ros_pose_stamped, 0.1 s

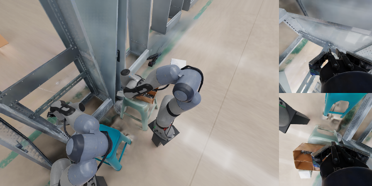R 350 -260 162, 1 0 -100, 74 67 1, 4. L 541 369 204, 50 75 -42, -4 51 86, 26. Camera -227 20 1208, 44 -31 -84, -58 -82 0
right_pose: {position: {x: 0.3503, y: -0.2604, z: 0.1620}, orientation: {x: 0.404, y: 0.915, z: 0.004, w: 0.005}}
right_gripper: {position: 0.0042}
left_pose: {position: {x: 0.5411, y: 0.3689, z: 0.2038}, orientation: {x: 0.111, y: 0.836, z: 0.483, w: 0.236}}
left_gripper: {position: 0.0265}

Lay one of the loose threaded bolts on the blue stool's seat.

right_pose: {position: {x: 0.3257, y: -0.2163, z: 0.1510}, orientation: {x: 0.408, y: 0.913, z: 0.014, w: 0.005}}
right_gripper: {position: 0.0000}
left_pose: {position: {x: 0.5039, y: 0.3577, z: 0.2220}, orientation: {x: 0.101, y: 0.878, z: 0.405, w: 0.235}}
left_gripper: {position: 0.0264}
